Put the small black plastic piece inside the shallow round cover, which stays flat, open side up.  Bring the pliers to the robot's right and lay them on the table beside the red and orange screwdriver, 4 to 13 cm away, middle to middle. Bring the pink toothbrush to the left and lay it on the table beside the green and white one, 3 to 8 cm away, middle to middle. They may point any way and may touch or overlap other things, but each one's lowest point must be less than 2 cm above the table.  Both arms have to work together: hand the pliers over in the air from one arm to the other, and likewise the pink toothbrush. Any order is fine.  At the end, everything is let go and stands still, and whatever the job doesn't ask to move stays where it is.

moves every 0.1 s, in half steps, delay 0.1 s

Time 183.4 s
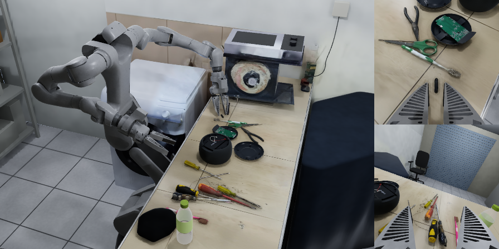C534 R486754582589534470481468407119e341720659 L551804724513590459404500470034e467700792

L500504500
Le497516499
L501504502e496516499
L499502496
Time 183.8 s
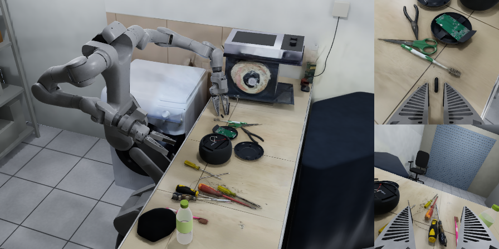C534 R486754582589534470481468407119e341720659 L551804725512591459404500471034e467701792

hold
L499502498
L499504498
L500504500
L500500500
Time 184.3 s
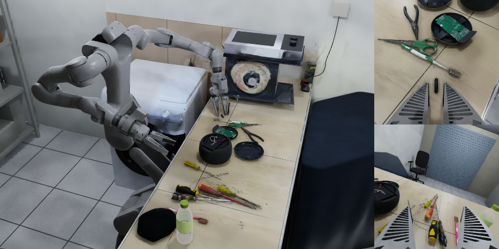C534 R486754582589534470481468407119e341720659 L551804724512591459404500470033e467702792

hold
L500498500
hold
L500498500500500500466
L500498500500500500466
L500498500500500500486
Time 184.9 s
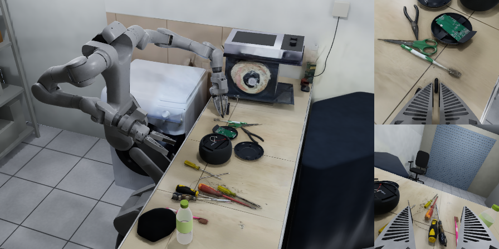C534 R486754582589534470481468407119e341720659 L551804724512591459404500470007e467702792

L500500500500500500493
L498500501500500500493
L498500501500500500493
hold
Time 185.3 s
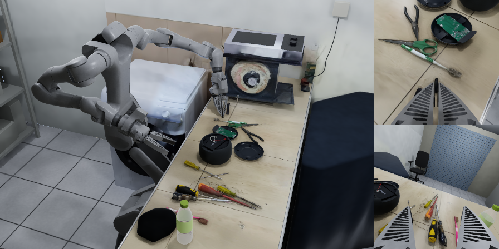C534 R486754582589534470481468407119e341720659 L551804725513591459404500470007e466702792

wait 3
L500482500
L500464500
L505436479500496500493
L509416459501492502493
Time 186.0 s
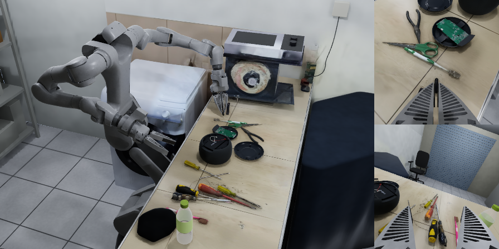C534 R486754582589534470481468407119e341720659 L551798723513591460405500469007e468700791

L528422422500488500493
L542440396499486498493
L563444380498484494493
L572448368497484491493
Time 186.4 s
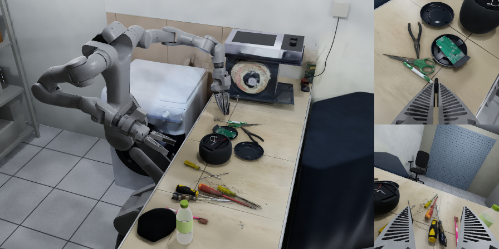C534 R486754582589534470481468407119e341720659 L554790707513592463408497460007e479699785

L571454360497486491493
L565462360495486493493
L572464368498482494493e605430418
L578462360500480494493e604444399
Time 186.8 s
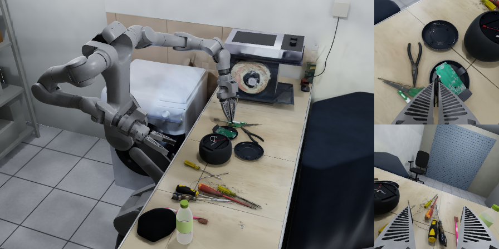C534 R486754582589534470481468407119e341720659 L561789684517591463412497452007e496700771

L582460350499480492493e598464382
L578462343497480492493e587482369
L565476354498484494493e566496375
L546494373497488497493
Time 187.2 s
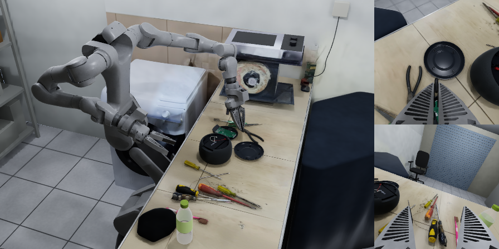C534 R486754582589534470481468407119e341720659 L574786659525591467419501441007e510696752

L528520401497490499493
L518538419498492501493
L510550452e511494454
L507552472498496501493e508492474
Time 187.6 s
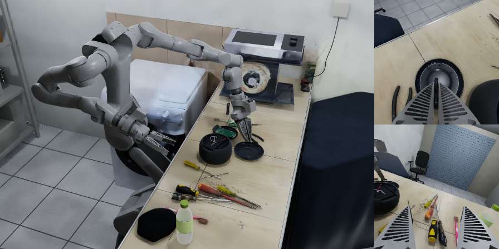C534 R486754582589534470481468407119e341720659 L578795644526591468422500437007e515698737

L513534489
L509532495
L504528499
L502522499
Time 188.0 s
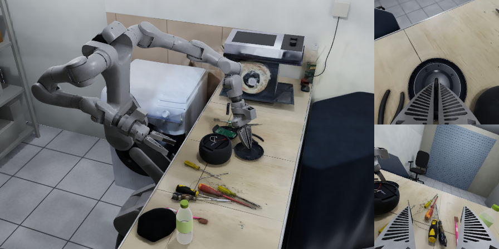C534 R486754582589534470481468407119e341720659 L579801642526591468423499436007e516698735

L502510499e503490497
L503504501e504488499
L511492500
L506496498
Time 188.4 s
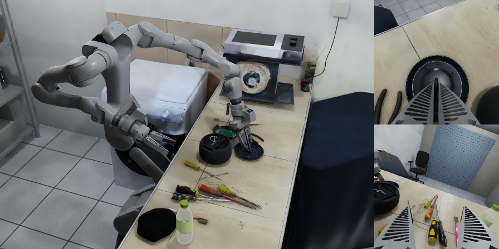C534 R486754582589534470481468407119e341720659 L579802643527591468423500436007e516697734

L503498497
hold
hold
hold
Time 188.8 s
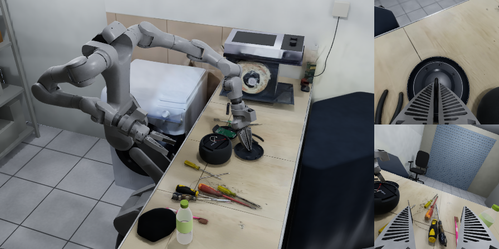C534 R486754582589534470481468407119e341720659 L579802642527591468424500436007e516697734

hold
L500500500500498500517
L500500500500498500517
L500500500500500500514
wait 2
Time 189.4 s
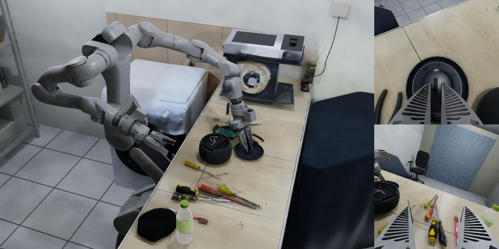C534 R486754582589534470481468407119e342721659 L579802642527591467424499435021e516697734

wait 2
R504510486503502503493 L503482501499502498500
R505518473506504506493 L503464501499504496500
R513532440514510510477 L499426503500508494500
R520546419521514512480 L494398500498512494500
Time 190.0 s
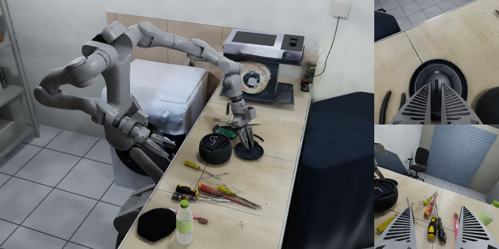C534 R486760576586541469480472406100e349731654 L579795642528590467422501437021e516694738

R529550403524516513469e617644399 L485380501495522487500
R533554397526516514479e630630371 L473376503493530481500e489434570
R538556397524516515470 L463400509494536477505e478440582
R539558401524516513481 L463414509491536474505
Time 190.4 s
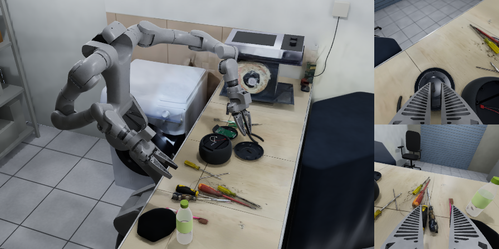C534 R490773556576556468471486405057e370752636 L574773641530585457412508454023e513686749

R536560411521512512477 L450446509491538476505
R536560421519512512487 L445470511493540475500
R532560442514510510488 L440480511493540475500
R533558461513508508495 L436484510492538477500
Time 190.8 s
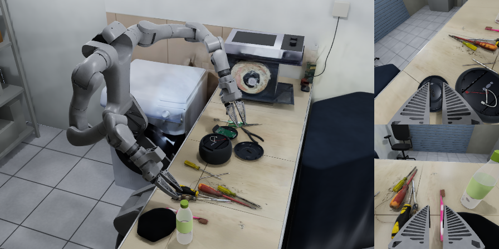C534 R495787541568567470463495407030e389760620 L564764642532576443405524479027e506681765

R527552480510504505500e559504500 L436486510492538477505
R524544491508504504500 L438486509492540477505
R518530498 L436486510492540477506
R511518496 L436488510492538477500
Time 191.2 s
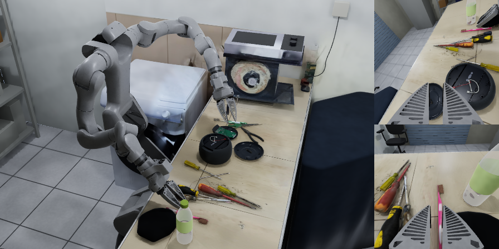C534 R499796538565570472461500408027e399761620 L552759642526567430409540504032e496679776

R506508498 L439490509493536479500
R504502499 L444492509493534481500
Re520500514 L454494508495526485500
Re521498518 L462496507496522489500
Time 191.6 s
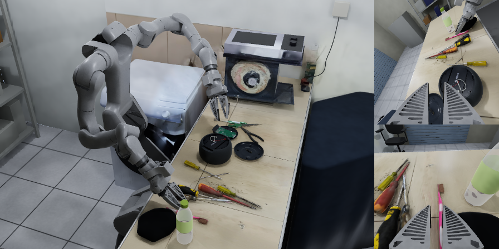C534 R499797537565571471460499408027e400761621 L542756643519560422419554522033e488678782

R506500504 L472498504498516494500
L481506507499508496500
L482520509e486520507
Re512498509 L472542512503502508500
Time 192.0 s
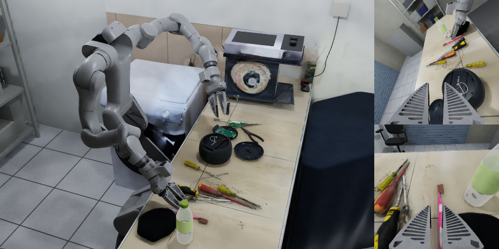C534 R500797538565570472461499408027e402761623 L540753643516557419424559527033e485679784

Re512498509 L484528508502500506500
L497508503
L499506503
hold
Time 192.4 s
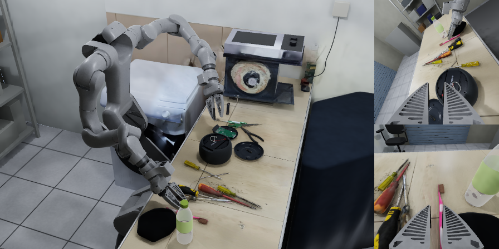C534 R500797538565570472461499408027e403761624 L538756644515558420423558527033e484681784

hold
hold
hold
hold
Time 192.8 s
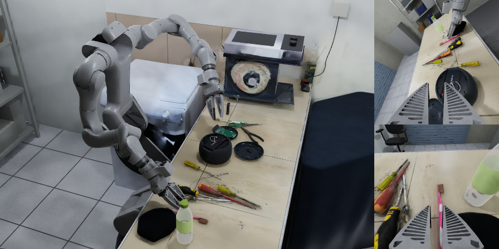C534 R500797538565570472461499408027e403761624 L538756644515558420423557527033e484681784

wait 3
R496500495
R492500490500502500500
R496500495
R500500500
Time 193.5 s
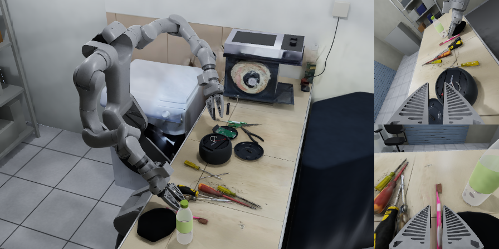C534 R499797536565570471460499408027e403761624 L538756644515558420423557527033e484681784

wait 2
R500504500
R500508500
R501510502
R499510504
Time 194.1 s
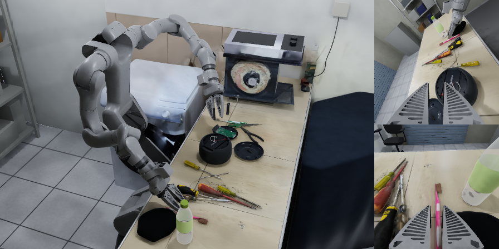C534 R499798536565570471460499408027e404761625 L538756644515558420423557527033e484681784

R499512504e512498517
R499512503e515498518
R501510504
R501510502
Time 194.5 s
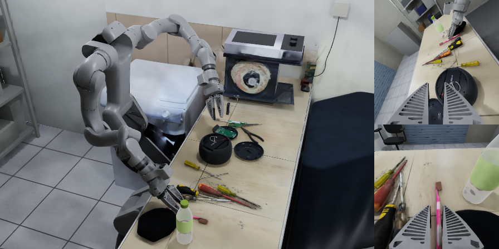C534 R499800536565570471460499408027e405760627 L538756644515558420423557527033e484681784

R500510500
R501510502
R501510502
R499510504
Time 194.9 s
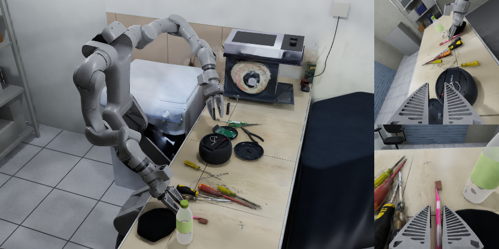C534 R499801536565570471460499408027e405760628 L538756644515558420423557527033e484681784

R499508504
R499506504
R499506503
R499508503
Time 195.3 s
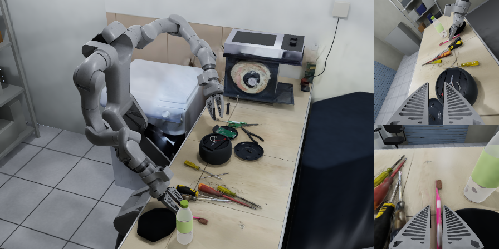C534 R499802536565570471460499408027e405760629 L538756644515558420423557527033e484681784

R501508502
R501508502
R499506503
R499506503
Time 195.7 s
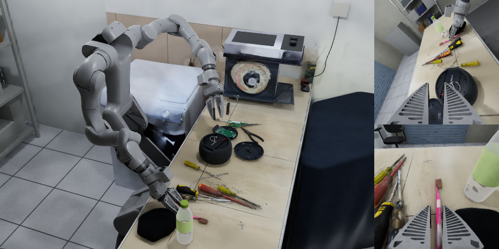C534 R499803536565570471460499408027e406760630 L538756644515558420423557527033e484681784

R499508503
R499508503
R499508503
R499508503
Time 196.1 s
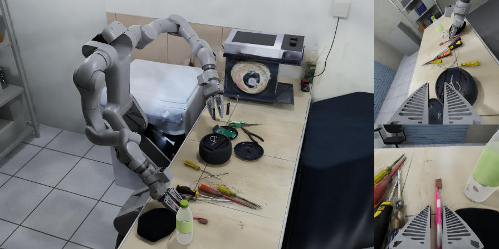C534 R499804536565570471460499408027e406760630 L538756644515558420423557527033e484681784

R500500500
hold
hold
hold
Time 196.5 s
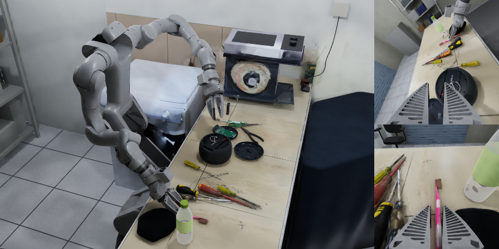C534 R499804536565570471460499408027e406760629 L538756644515558420423557527033e484681784

hold
R501502502500500500472
R501502502500500500472
R501500502500500500490
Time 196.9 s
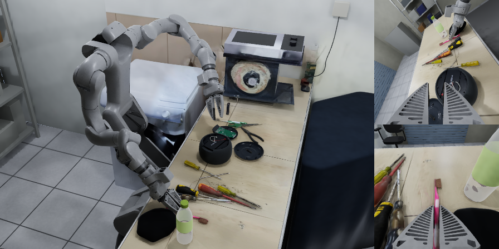C534 R499804536565570471460499408010e406760629 L538756644515558420423557527033e484681784

R503500501500500500490
R501500502500500500490
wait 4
R503480508497496499490
R505462513497494499490
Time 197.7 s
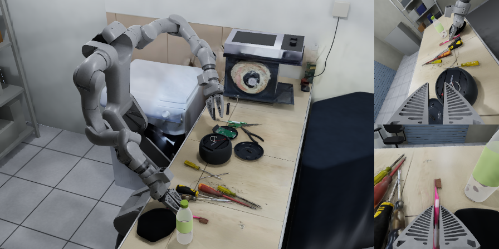C534 R500803537566570471461499408010e405760628 L538756644515558420423557527033e484681784

R511426526493488498490
R517398541490482497490
R526394561485470495490
R531404574483460493490
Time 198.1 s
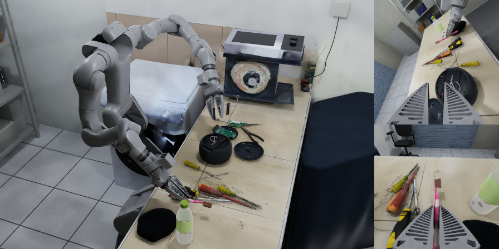C534 R504785546571567477473495404010e400761623 L538756644515558420423557527033e484681784

R535430585481456494490
R539450592478452493490
R538468595480452492490
R536478595480452492490e449494471
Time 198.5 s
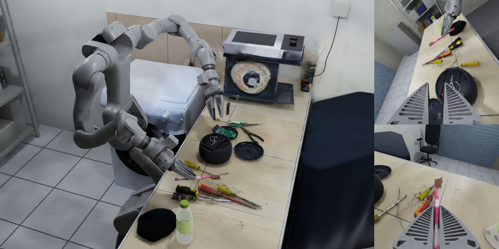C534 R512774564579561493504482402010e392761617 L538756644515558420423557527033e484681784

R536482595480452492490e450492454
R534486590478452493490
R537486591478452493490
R537486593480452492490e488488436
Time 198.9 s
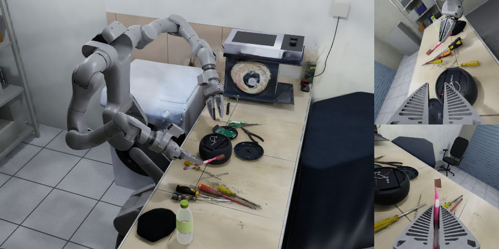C534 R519771584582556512535469412010e386759610 L538756644515558420423557527033e484681784

R539482592480452492490e497484420
R536482585478452491490
R539478586478452491490
R540478590480452490490e542478421
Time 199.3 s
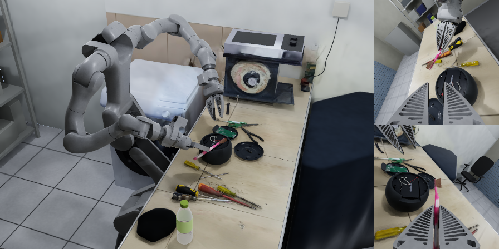C534 R527768604577555532559456433010e388756597 L538756644515558420423557527033e484681784

R541476585480452490490e550472414
R540478577478454491490
R536476566482462491490
R533476556484468491490e558470443
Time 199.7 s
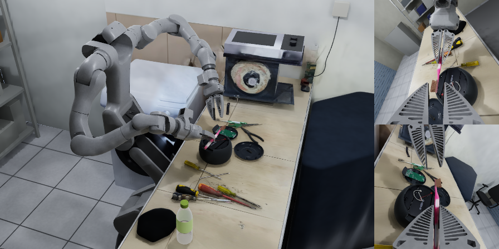C534 R534766621567556548574446460010e398752585 L538756644515558420423557527033e484681784

R524482538489476493490e541468447
R518484515492486494490
R510488505497494497490
R505492502e506492487
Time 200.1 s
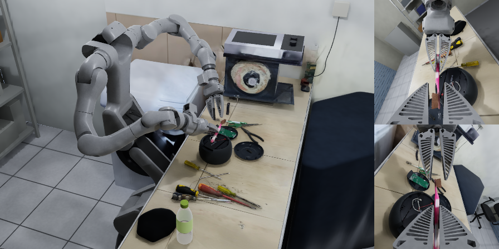C534 R537763627563557553576442471010e405749579 L538756644515558420423557527033e484681784

Re500492489
hold
hold
hold
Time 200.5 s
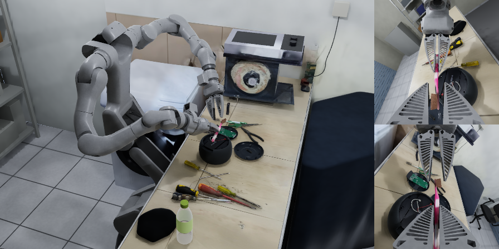C534 R537763627563557553576442472010e405748578 L538756644515558420423557527033e485682784

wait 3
L501510485
L504522469
L504532458
L505534454
L502526463
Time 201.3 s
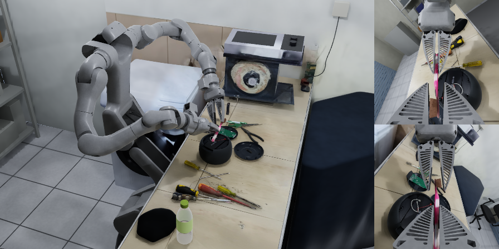C534 R537763627563557553576442472010e405748578 L539761637515558420423558527033e489688781

L501516474
L502508489501502502466e504526492
L501504497501502502466e499518498
L496510499501500502485
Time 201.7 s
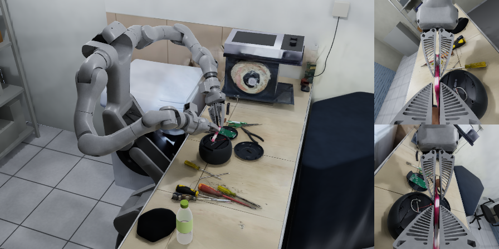C534 R537763627563557553576442472010e405748577 L540762634514558420423557528009e491693779

L498506501500500500491
L500504500500500500491
L500504500500500500491
L499504503
L499504503
L498504501
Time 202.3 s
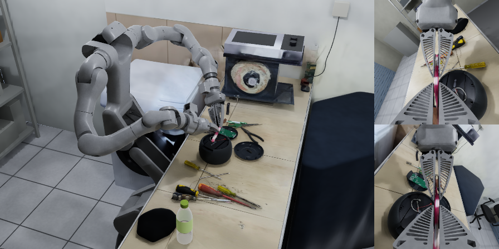C534 R537763627563557553577442472010e405748577 L540763634514558419423558528009e491693779

L500504500
L500504500
L498504501
L498504501
L500504500
R500500500500500500526 L500504500
R500500500500500500526 L498504501
R500500500500500500521 L499504503
hold
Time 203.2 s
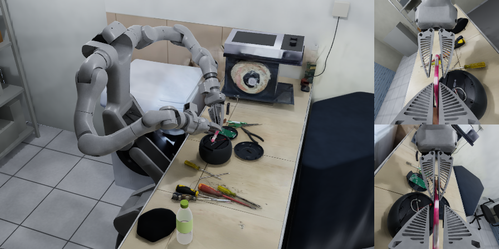C534 R537763628563557553576442472034e405748577 L539763634514558420423557528009e491693779

hold
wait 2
R492496490500500500509
R484490480498500501509
R470484462498498501523 L504502511499494503491
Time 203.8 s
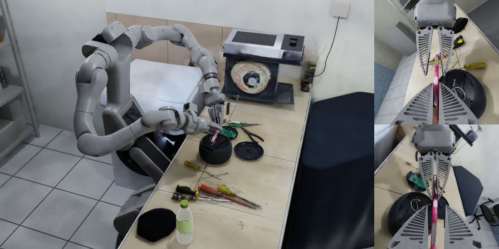C534 R536762626563557553576442472042e403746576 L539763634514558420423557528009e490693779

R459476451498498501519e461464455 L509504524498486505491
R460484453499500503522e457458451 L516506552495474510491
R466490457497500503514 L522512573495464515491
R475494473499500503512 L526520591496458518491e436462535
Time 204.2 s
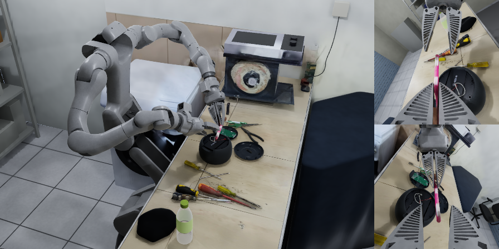C534 R529756616563557553576442472071e398741570 L543764643524555420416553512009e486689783

R483498483499498503506 L525520595494456519491e422488536
R491500493e486474478 L508548607492450526491e408516541
R498502494e485472476 L507564627491440533491e389558552
R498508494 L514566648490432538491e372588558
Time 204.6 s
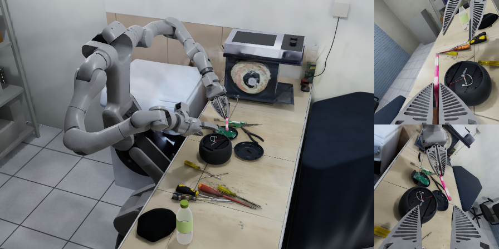C534 R528755614562557554577442473076e396738567 L550760651537552423414551494009e474689788

R497506499 L520570669489424540491e361602558
R498504501 L523574683489422542491e362598549
R498504501e490488491 L513576669491430539491e384582533
Re490484489 L504556619490446531491
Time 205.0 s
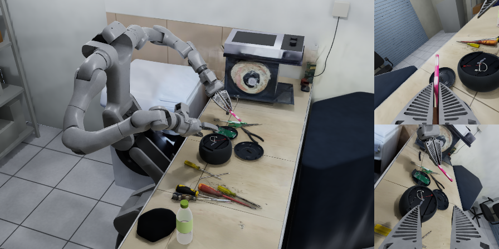C534 R528755615562557554577442473076e395737565 L557768680557557441418531452009e458703795

R499502496 L514526588488454521491
R500500500 L523516587490454519491
L524512587489454517491
L525518582491456516491
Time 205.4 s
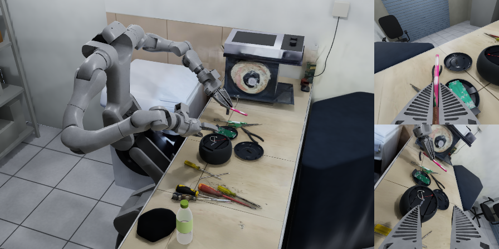C534 R527756614562558553577442473076e395735564 L561773699566562457436517425009e448714794

L526528578489456517491
Re491488493 L525546570491460516491
Re491488493 L519560559490462514491e496534482
L513570542491470512491e498522488
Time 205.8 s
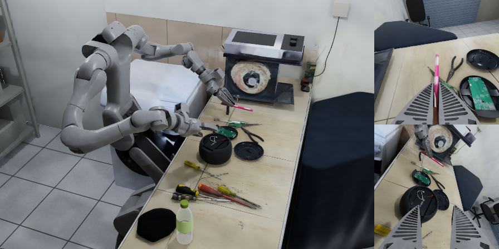C534 R527756614562558553577443473076e394734563 L565782714569567474459506409009e445725790

L511576530493476509491
L507572519496484506491
L506560511497488503491
L504548505497490503491
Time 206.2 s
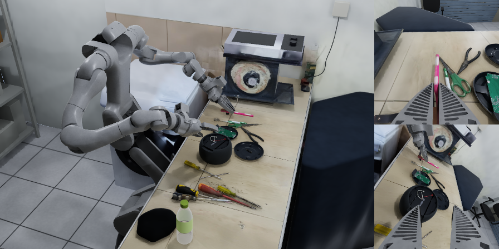C534 R527756614562558553577443473076e394734563 L566797718569570480470502405009e444729787

L504540505497492503491
L506526504
L503516501498496501491
L502506499
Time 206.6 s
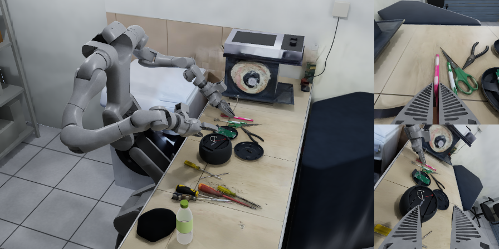C534 R527756614562558553577442473076e394734563 L567803719568571482474501403009e444731786

hold
hold
hold
L502500499500500500517
L502500499500500500517
